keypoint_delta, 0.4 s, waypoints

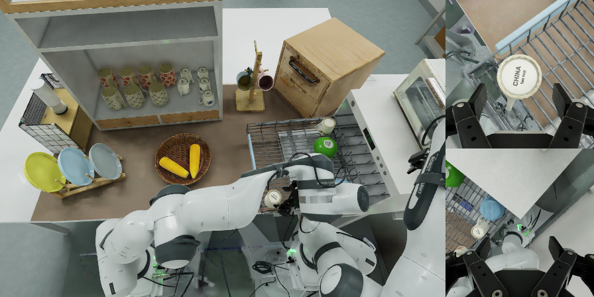R 591 659 254, 0 100 -1, 72 -1 -70, 88. L 224 902 282, -43 86 27, 52 -1 85, 77. Camera 1090, 0 87 49, 100 0 0

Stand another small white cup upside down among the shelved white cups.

R500500500497500503504500497 L482530511497499497501499505
